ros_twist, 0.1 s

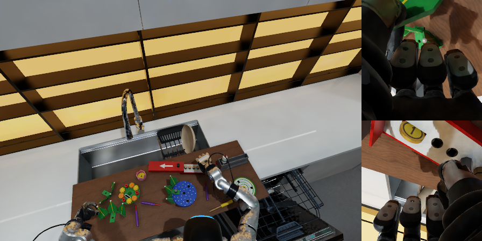R 399 -45 78, 6 3 -100, -89 -45 -7, 13, tips 15 -93 141, 11 -117 139, 12 -90 92, 28 -90 92, 44 -95 87. L 154 428 156, 23 -70 -67, 68 61 -41, 3, tips -4 104 130, -7 119 129, 0 97 84, 14 99 85, 28 102 82. Camera -56 61 1038, 63 1 -78, 1 -100 -1

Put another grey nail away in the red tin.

right_twist: {linear: {x: 0.000, y: 0.000, z: 0.000}, angular: {x: 0.00, y: 0.00, z: 0.00}}
right_gripper: {position: 0.000}
right_thumb: {thumb_x: 0.000, thumb_y: 0.000, thumb_z: 0.000}
right_index: {index_x: 0.000, index_y: 0.000, index_z: 0.000}
right_middle: {middle_x: 0.000, middle_y: 0.000, middle_z: 0.000}
right_ring: {ring_x: 0.000, ring_y: 0.000, ring_z: 0.000}
right_little: {little_x: 0.000, little_y: 0.000, little_z: 0.000}
left_twist: {linear: {x: 0.002, y: -0.005, z: -0.112}, angular: {x: 0.00, y: 0.00, z: 0.00}}
left_gripper: {position: 0.000}
left_thumb: {thumb_x: 0.000, thumb_y: 0.000, thumb_z: 0.000}
left_index: {index_x: 0.000, index_y: 0.000, index_z: 0.000}
left_middle: {middle_x: 0.000, middle_y: 0.000, middle_z: 0.000}
left_ring: {ring_x: 0.000, ring_y: 0.000, ring_z: 0.000}
left_little: {little_x: 0.000, little_y: 0.000, little_z: 0.000}
